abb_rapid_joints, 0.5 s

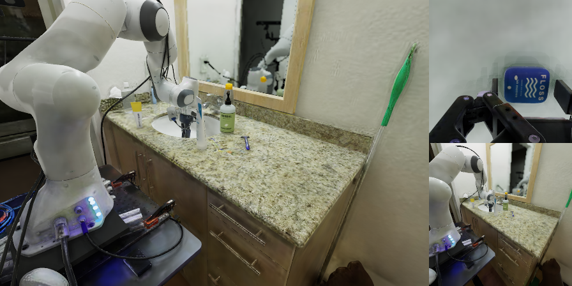R joints 18 48 6 -102 9 149 44, 580 283 -122, -6 15 -99, 51 86 10, 67. Camera -82 -566 382, 66 61 -44, 69 -73 1
MoveAbsJ [17.7,47.8,6.3,-101.7,9.1,149.1,43.5], vmax, fine, tool0;
g_MoveTo 67.0;

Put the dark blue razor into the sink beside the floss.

MoveAbsJ [17.1,47.6,6.8,-101.8,9.2,148.7,43.2], vmax, fine, tool0;
g_MoveTo 74.4;
